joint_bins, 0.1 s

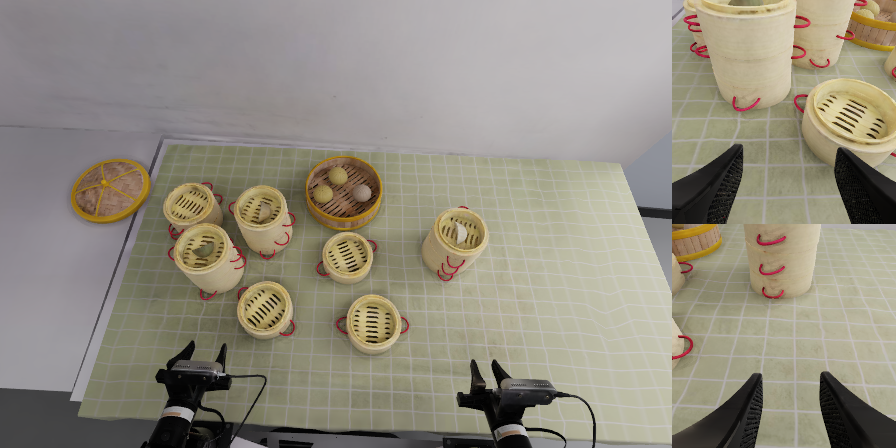R joints 2 15 -3 -3 21 0, 184 -293 122, 87 4 -48, 6 -100 4, 36. L joints -7 11 0 9 19 -11, 182 290 113, 89 -3 -46, -3 -100 1, 62. Camera 76 19 926, 46 2 -89, 7 -100 1

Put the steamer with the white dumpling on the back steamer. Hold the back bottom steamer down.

126 156 112 129 124 127 74 121 157 122 129 111 128 161
